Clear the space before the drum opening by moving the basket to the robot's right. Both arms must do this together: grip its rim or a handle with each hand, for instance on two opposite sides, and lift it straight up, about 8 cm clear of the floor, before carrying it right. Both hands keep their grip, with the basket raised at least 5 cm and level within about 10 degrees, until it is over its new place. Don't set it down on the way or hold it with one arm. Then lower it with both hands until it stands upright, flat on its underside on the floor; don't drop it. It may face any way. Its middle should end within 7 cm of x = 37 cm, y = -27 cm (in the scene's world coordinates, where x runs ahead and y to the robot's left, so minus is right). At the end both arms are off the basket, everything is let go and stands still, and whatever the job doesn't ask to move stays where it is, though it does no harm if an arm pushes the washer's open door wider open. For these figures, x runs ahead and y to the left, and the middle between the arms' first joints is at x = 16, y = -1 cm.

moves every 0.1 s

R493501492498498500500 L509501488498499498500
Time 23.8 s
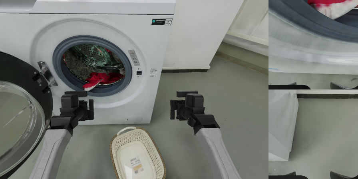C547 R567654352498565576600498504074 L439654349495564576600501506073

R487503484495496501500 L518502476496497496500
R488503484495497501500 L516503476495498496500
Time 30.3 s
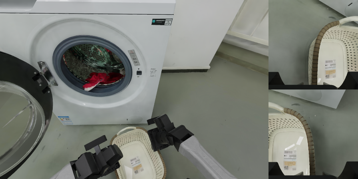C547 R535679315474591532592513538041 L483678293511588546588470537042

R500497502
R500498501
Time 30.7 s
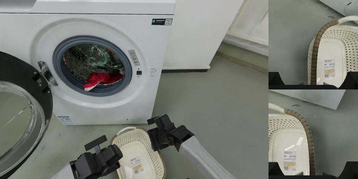C547 R535679315474591533592513538041 L483678292511588545588470537042

hold
R500499501500500500460 L499501500500500501460
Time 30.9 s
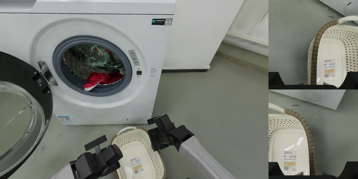C547 R535679315474591533592513538035 L483678292511588545588470537035

R500499501500500500460 L499501500500500501460
R500499500500500500472 L499501500500500501472
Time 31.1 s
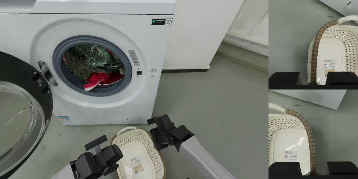C547 R535679315473591532591514539010 L483678292512588545588470536011

R500499501500500499490 L499501500500500501490
R501499501500500499490 L499500500500500501490
R501499501500500499490 L499500500500500501490
R500494501 L499495500
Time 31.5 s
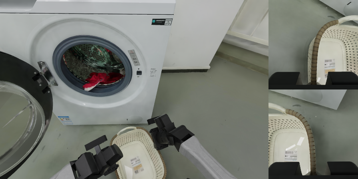C547 R535679315473591533591513539010 L483678293512588545588470536010

R500489500 L499490500
R500478500 L498478499
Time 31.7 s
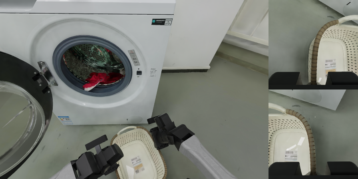C547 R536677316474591533591512539010 L484678293511588545588470536010

R499470500 L497468498
R498462499 L496458498
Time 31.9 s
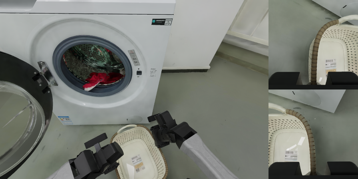C547 R536672316474591534591511539010 L484672293511588546588470536010

R498459498 L496455497
R499463497 L496458496
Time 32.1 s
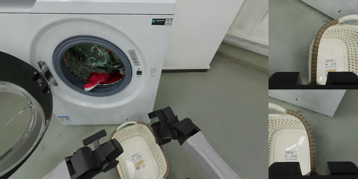C547 R535664317474590535591511540010 L484665294511588547588470536010

R499469496 L496464495
R499484495497501501490 L496478495
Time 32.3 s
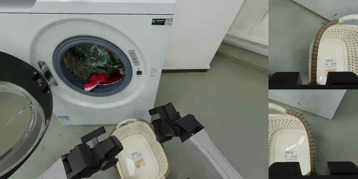C547 R535659317474590535591511540010 L484660294511588547588470536010

R498495495497501501490 L496489495
R498502495497501501490 L497496495
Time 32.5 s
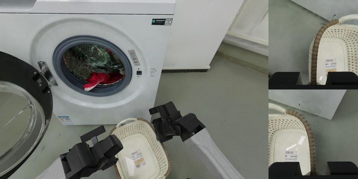C547 R536657317474590535591511540010 L484659294511588547588470536010

R498503495497501501490 L497497495
R498502496497501501490 L497497496
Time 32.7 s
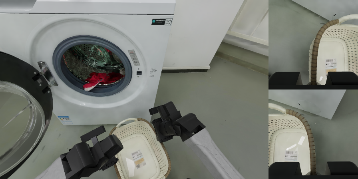C547 R536657317474590535591511540010 L484659294511588546588470536010

R498502496497501501490 L496497496
R498502497 L496497496
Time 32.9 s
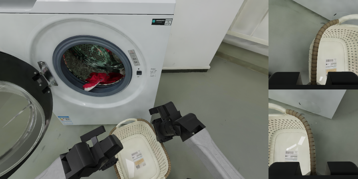C547 R535658316474590534591512539010 L484658293511588546588471536010

R498502498 L497497497
R499502499 L498498498
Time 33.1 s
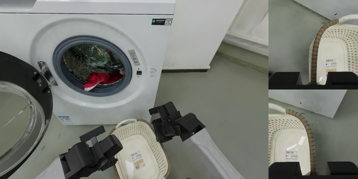C547 R535658316473590533591513539010 L483658293510589545589471536010

hold
hold
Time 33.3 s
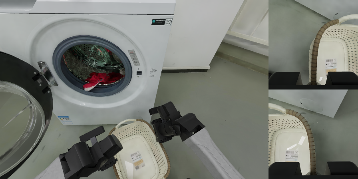C547 R535658316472590533591514539010 L483658292510589545589471537010

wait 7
R510501503 L508499505
R519501506500502499490 L517499510500501499490
R531501510500503499490 L529499517500502499490
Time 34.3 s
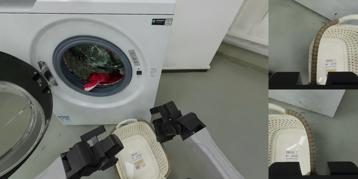C547 R537658316472591532591515538010 L485658293510589545589472537010

R541501513501504499490 L537499522500504499490
R545500515501503498490 L542500524501505499490
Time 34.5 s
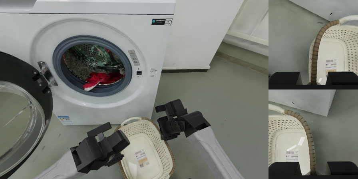C547 R543658319473591532593515534010 L490658297511589544589472535010

R546500515502503498490 L543500524501505499490
R536500512 L534500519501504499490
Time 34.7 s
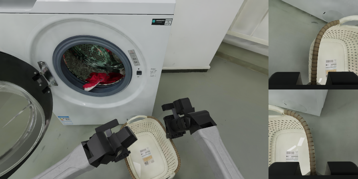C547 R550658320475591533594515531010 L497658300512589544590472533010

R536499514502500498490 L534500520501504499490
R537499516502500499490 L536499522501504499490
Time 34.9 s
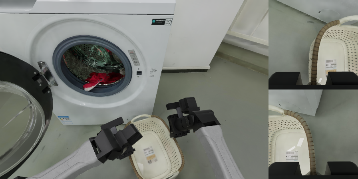C547 R555659322475591533594515529010 L501658303512589543591472532010

R534497515 L533499520501504499490
R537497516503500498490 L536500522501504499490
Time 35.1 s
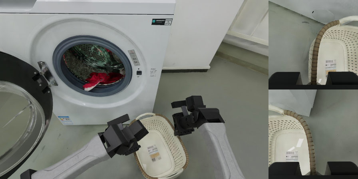C547 R560659324476591533595516527010 L507658306513589543591472530010

R538496516503499498490 L537499522501504498490
R534496515504499499490 L533499520501504499490
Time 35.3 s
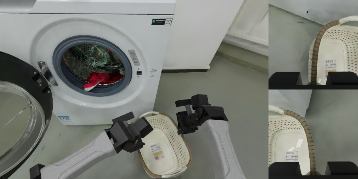C547 R566659326476591533595516525010 L512658309514589543592472529010

R536496516504499498490 L536500521501504499490
R538496516504499499490 L538500521501504499490
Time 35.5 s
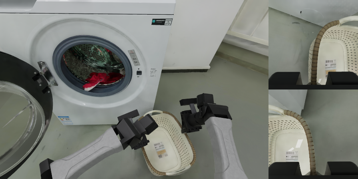C547 R569659327476591534596516524010 L515658311514589542592472528010

R534496515504499498490 L534500519501503499490
R536497515503498498490 L537502519501503499490
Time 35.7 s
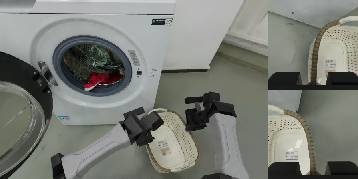C547 R577659330477591534596515522010 L522658315515589542592472526010

R537497514503498499490 L538502518501503499490
R534496514503498499490 L535501517501503499490
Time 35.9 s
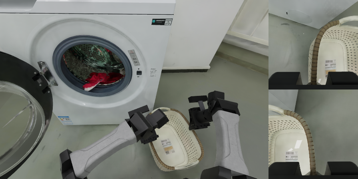C547 R582658332478591535597515521010 L528658317516589542593472525010

R536501512503498499490 L537506516501503499490
R537505511503498499490 L537510515501503500490
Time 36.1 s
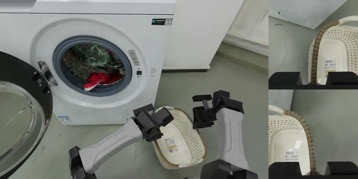C547 R588659333479591535597515520010 L533658319517589542593471524010

R532505509503498499490 L532509513
R524517508503498499490 L525523510
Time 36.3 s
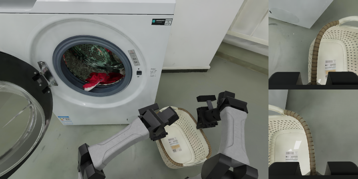C547 R593661334479591535597515519010 L538660321517589542593472522010

R514526507503497499490 L515532508
R509527507504496499490 L510532507
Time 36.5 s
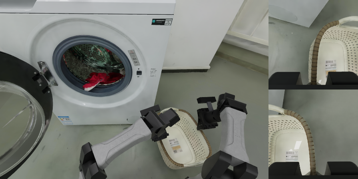C547 R594665334479592533597516519010 L539665321516590541594473522010

R507526507505497499490 L509531506
R506519510507497498490 L508524507502501497490
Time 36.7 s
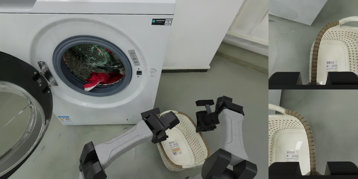C547 R595670333478592531597517519010 L539670321515590540594475522010

R506517510507497498490 L507521507503500496490
R504510509508497498490 L506514506503500496490
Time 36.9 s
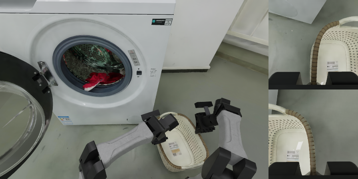C547 R595674333478593531597516519010 L540674321515590540594475522010

R503506510508497499490 L506509505503501496490
R503504509508498499490 L505506505503501496490
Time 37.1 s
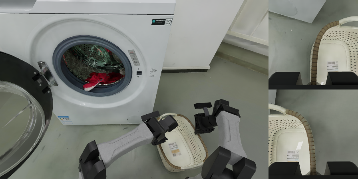C547 R595676334478593531597516519010 L540676321515590540594475522010

R503503509508498499490 L505505505503500496490
R502504508508498499490 L504505504503501497490
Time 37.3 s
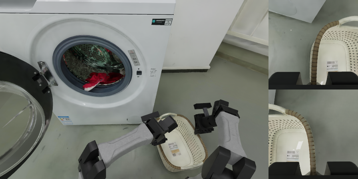C547 R595677334479592532597516519010 L540677321516590541594474522010

R502503507507498499490 L504505504502501497490
R502504506506498499490 L503507504502501497490
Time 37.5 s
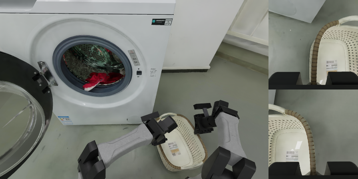C547 R595678335479592533597515520010 L540677321516590541594473522010

R502506505505498500490 L503509504
R501505503505498500490 L503509503
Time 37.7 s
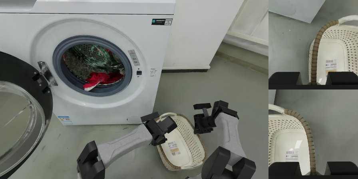C547 R595679335479591534597515520010 L541678321517589542593472522010

R501503502504498499490 L503508502
R501501501503498499490 L502507502
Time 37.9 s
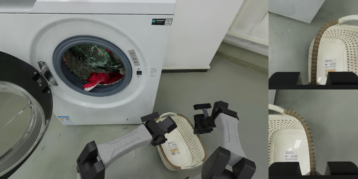C547 R596679336479591535597515521010 L541678322518589542593471522010

L502507502
L501507502
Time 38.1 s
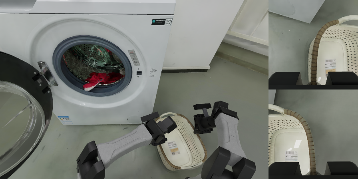C547 R596679336479591535597515521010 L541678322518589542593471522010

L502507502
R501500500502499500524 L502506501500501500524
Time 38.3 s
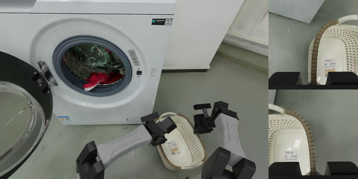C547 R596679336479591536597514521011 L541678322518589542593470521011

R500500500502499500524 L501506501500501501524
R500500500501499500522 L501506501500501501523
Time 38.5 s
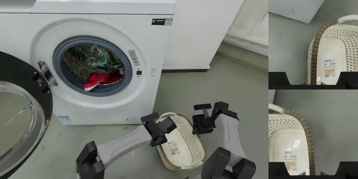C547 R596680336479591536597514521033 L541679322519589543593470521034

L500505500
R499497501 L501503501
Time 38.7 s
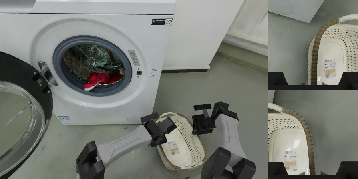C547 R596680335479591536597514521033 L541679322519589543593470521035

R499497501 L501502501
R499498501 L500502500
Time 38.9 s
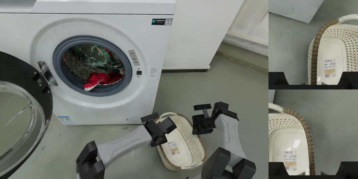C547 R596680335479591536597514521033 L541679322519588543593470521035

R498498501 L500502500
R498498501
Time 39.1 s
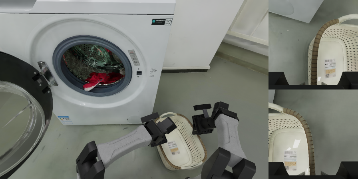C547 R596680335479591536597513521033 L541679322519589543593470521035

R498498501
R499499501
